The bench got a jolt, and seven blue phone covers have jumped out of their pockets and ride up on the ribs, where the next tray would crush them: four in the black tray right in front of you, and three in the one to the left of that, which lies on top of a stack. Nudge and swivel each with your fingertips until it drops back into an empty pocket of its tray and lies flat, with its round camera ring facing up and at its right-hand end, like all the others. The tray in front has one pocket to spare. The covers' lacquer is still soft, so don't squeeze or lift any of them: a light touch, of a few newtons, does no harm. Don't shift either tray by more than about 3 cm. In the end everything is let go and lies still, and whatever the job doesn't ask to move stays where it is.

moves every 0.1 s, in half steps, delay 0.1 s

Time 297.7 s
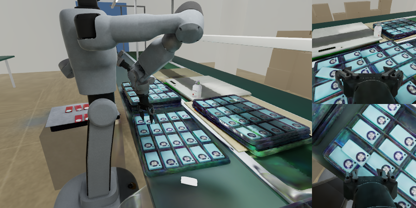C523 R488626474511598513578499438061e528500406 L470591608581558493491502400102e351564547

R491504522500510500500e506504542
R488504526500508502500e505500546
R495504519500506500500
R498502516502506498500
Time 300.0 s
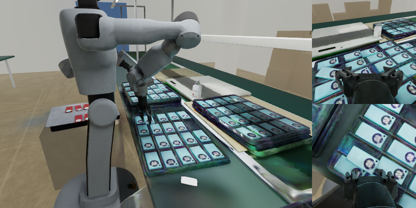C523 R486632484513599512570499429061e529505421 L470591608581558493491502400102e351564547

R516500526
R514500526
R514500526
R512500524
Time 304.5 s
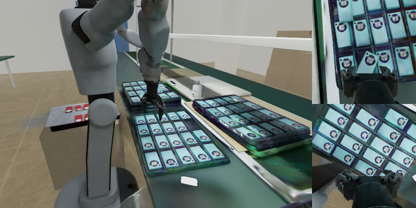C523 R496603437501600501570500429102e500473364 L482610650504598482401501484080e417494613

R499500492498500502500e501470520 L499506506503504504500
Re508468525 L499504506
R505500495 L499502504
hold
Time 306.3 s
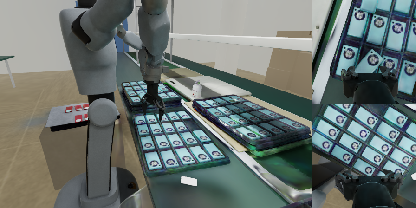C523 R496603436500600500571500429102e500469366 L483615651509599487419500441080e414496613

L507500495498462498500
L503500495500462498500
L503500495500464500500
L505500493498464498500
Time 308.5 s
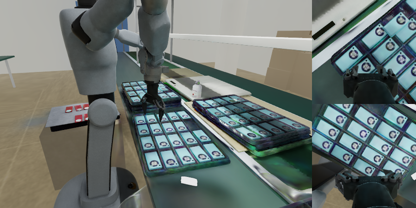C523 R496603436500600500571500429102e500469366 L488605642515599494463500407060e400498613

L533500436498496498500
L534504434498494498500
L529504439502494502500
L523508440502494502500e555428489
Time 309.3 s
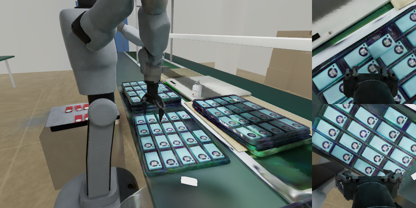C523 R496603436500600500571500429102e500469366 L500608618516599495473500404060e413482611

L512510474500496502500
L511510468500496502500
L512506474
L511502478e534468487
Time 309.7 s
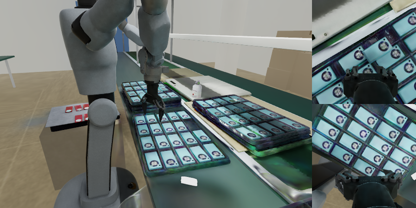C523 R496603436500600500571500429102e500469366 L503610613516599496476500403060e419478609

L509502482500498500500e542458481
L505500491
L500504490
L502504490500498500500e532472483
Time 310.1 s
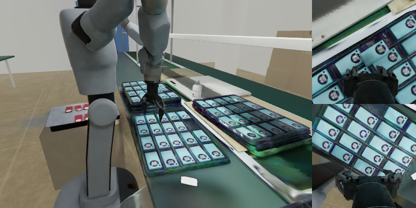C523 R496603436500600500571500429102e500469366 L504610609516599497477500403060e425474607

L506502489e541464477
L505500493
L501502496
Le511490492
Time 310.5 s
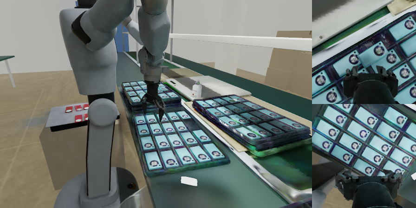C523 R496603436500600500571500429102e500469366 L505611608516599497477500403060e430470605

Le511490492
hold
hold
hold
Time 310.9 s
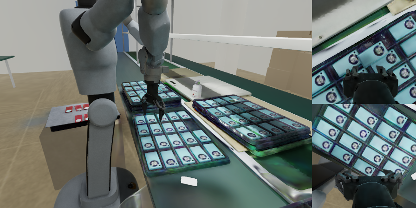C523 R496603436500600500571500429102e500469366 L505611607516599497477500403060e431469604

hold
hold
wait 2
L500510500
L502520500
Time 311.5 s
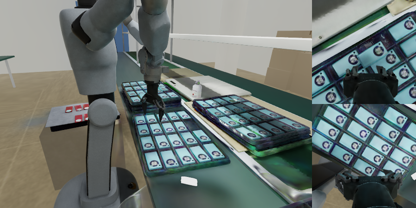C523 R496603436500600500571500429102e500469366 L505611607516599497477500403060e432469603

L502520500e536492484
L506514501e541484479
L505508503
L504506499
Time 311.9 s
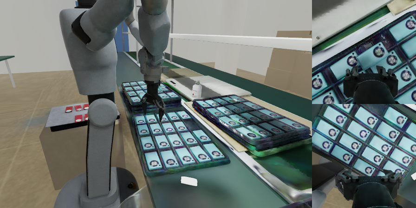C523 R496603436500600500571500429102e500469366 L506614607516599497477500403060e438468601

L515502494e532490483
L523500490e539488478
L521500493
L517502493
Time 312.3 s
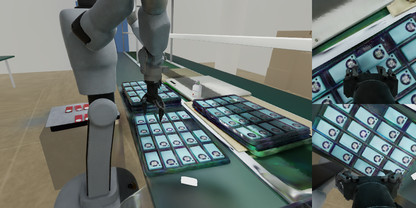C523 R496603436500600500571500429102e500469366 L509615605516599497477500403060e443466598

L522498488
L525498490e533492479
L525500490e537492476
L521500493
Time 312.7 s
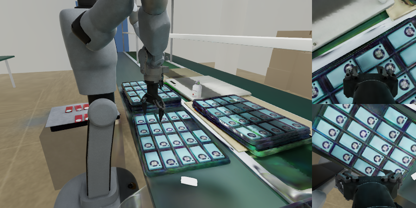C523 R496603436500600500571500429102e500469366 L513614603516599496478500403060e448466596

L515502494
L517500491
L512492496e516490483
L506484499e511482482
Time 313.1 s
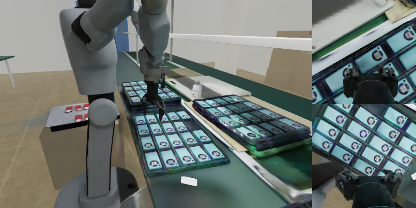C523 R496603436500600500571500429102e500469366 L516615601516599496477500403060e451465594

L503452504
L498426500
L502448500
L498486500
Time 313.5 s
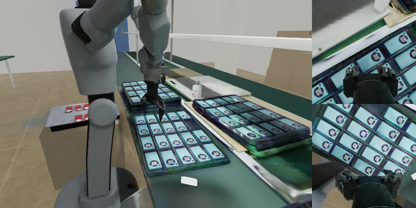C523 R496603436500600500571500429102e500469366 L517604601517599497478500402060e449459591

L492504499
L496502501
hold
hold
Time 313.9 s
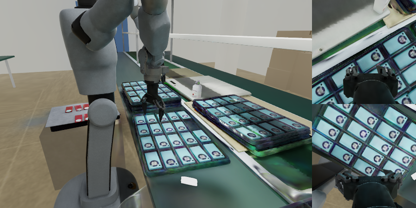C523 R496603436500600500571500429102e500469366 L517604601516599497478500403060e449458590

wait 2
L475500484500508502460
L450500465503520504460
L456502466501516504460
L454504467501516506469
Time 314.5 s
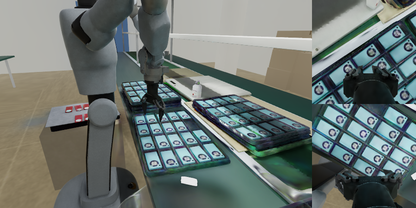C523 R496603436500600500571500429102e500469366 L511604597514599496470501405025e447455590

L448502464503522506481e501472478
L443502456503522506493e500470476
L441504457503522506500
L439506457503524506500
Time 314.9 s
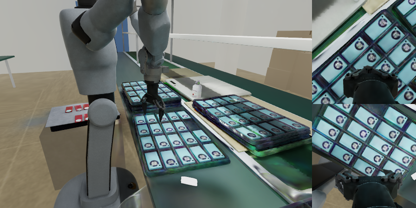C523 R496603436500600500571500429102e500469366 L501605590510599497456501410000e446451587

L436508455503524506500
L461504472503514504500
L461506472503514504500
L453510469505522505500
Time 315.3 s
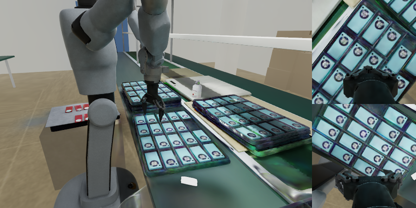C523 R496603436500600500571500429102e500469366 L491606583506600497444501417000e445449585

L441514457503522508500e494498501
L459508470501514504500e491502507
L469508472500512502500
L472508478502512502500
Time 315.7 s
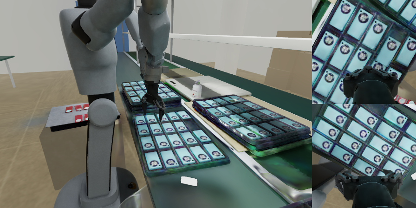C523 R496603436500600500571500429102e500469366 L481608577502600499434501425000e445448584

L470510476501512504500
L477508483500510502500
L484506488502508500500
L484504490502506502500
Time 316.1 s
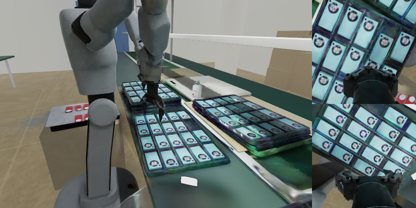C523 R496603436500600500571500429102e500469366 L476610573501600500429500430000e446448584

L486502490
L491502493500504500500e497504505
L493502493500506500500e495504507
L493502493
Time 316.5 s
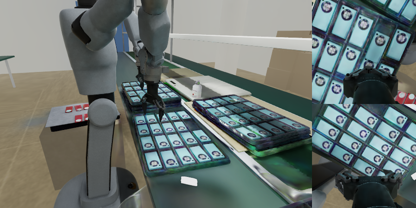C523 R496603436500600500571500429102e500469366 L473611572500600500426500432000e447448584

L495502491500504500500
L497502492
hold
hold
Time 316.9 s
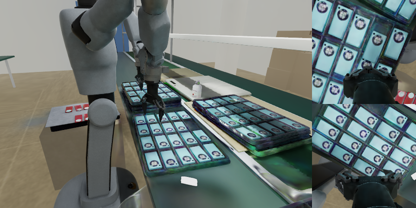C523 R496603436500600500571500429102e500469366 L472611571499600500425499434000e447449584

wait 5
L500510500
L502520498
L504520497
L506514499
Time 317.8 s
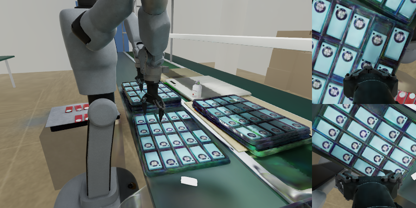C523 R496603436500600500571500429102e500469366 L472613570499600500424500435000e448450585

L505508495
L505504493
L508502485
L509500478
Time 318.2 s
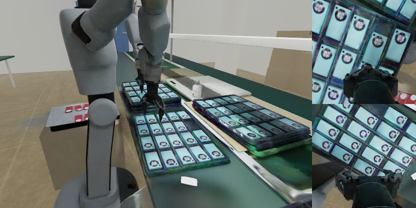C523 R496603436500600500571500429102e500469366 L473615569500600500424500435000e450452585

L508500474
L508502474
L508502474
L508502474
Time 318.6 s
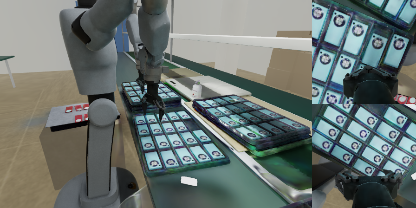C523 R496603436500600500571500429102e500469366 L475615564500600501425500434000e452453584

L507500477
L505500481
L502492490e509490482
L499484496e503480479
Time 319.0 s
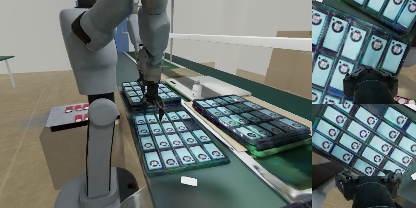C523 R496603436500600500571500429102e500469366 L477615560500600500424500435000e454453583

L498452500
L496426501
L498448502
L496484501
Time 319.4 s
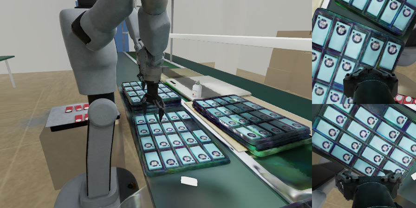C523 R496603436500600500571500429102e500469366 L477605560500600500424500435000e449445579

L492500499
L496500501
hold
hold
hold
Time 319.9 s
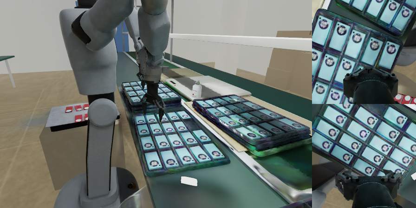C523 R496603436500600500571500429102e500469366 L477604560500600500424500435000e447444578

hold
hold
L489474510502500500540
L479450519502500500540
L466436528500502500540
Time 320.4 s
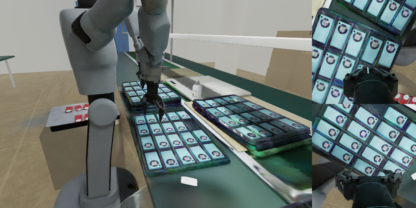C523 R496603436500600500571500429102e500469366 L475601561500600501425500434017e444441577

L459432533500502500540
L464452528500500500540
L473476520500502500540
L476488516500502500536
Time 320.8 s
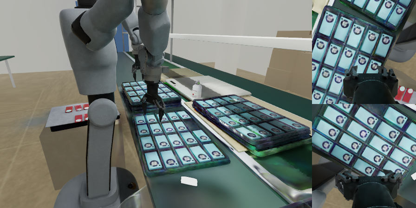C523 R496603436500600500571500429102e500469366 L468590567499600500425500434073e429432573

L482490513500502500522
L485492510500502500511
L489494508
L489496506
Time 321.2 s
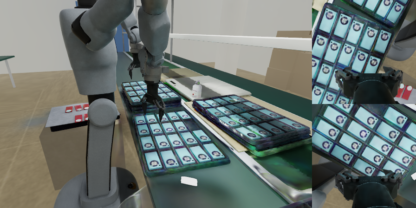C523 R496603436500600500571500429102e500469366 L465588570500600500425500434101e424431572

L489496506
L491496507
L491496507
L493496505
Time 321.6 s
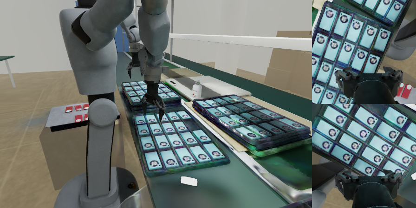C523 R496603436500600500571500429102e500469366 L464587571500600500425500434101e422430571

L496498501
hold
hold
hold
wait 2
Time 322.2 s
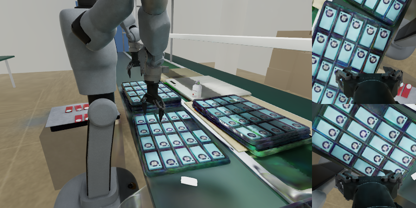C523 R496603436500600500571500429102e500469366 L463586572500600500425500434101e421429571

hold
hold
hold
hold
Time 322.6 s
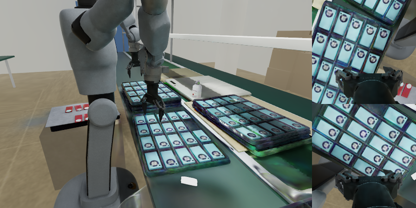C523 R496603436500600500571500429102e500469366 L463586572500600500425500434101e421429571

hold
hold
hold
hold
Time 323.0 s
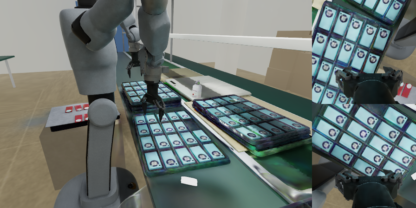C523 R496603436500600500571500429102e500469366 L463586572500600500424500434101e421429571

done
